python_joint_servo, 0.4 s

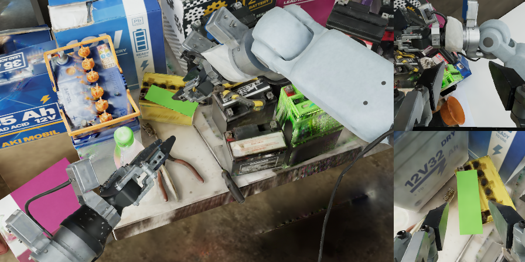R joints -136 -79 74 48 106 -29 -35, 745 -3 150, 33 49 -80, 80 -60 -4, 46. L joints 42 -39 -12 -119 -119 22 -11, 540 61 322, 66 -75 1, -43 -37 83, 49. Camera 116 100 1108, 48 -10 -87, -21 -98 0
right.servo_j([-2.367, -1.371, 1.289, 0.830, 1.856, -0.509, -0.612])
right.gripper.move(0.046)
left.servo_j([0.739, -0.683, -0.206, -2.073, -2.078, 0.380, -0.194])
left.gripper.move(0.049)

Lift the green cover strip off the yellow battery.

right.servo_j([-2.399, -1.389, 1.277, 0.817, 1.846, -0.498, -0.594])
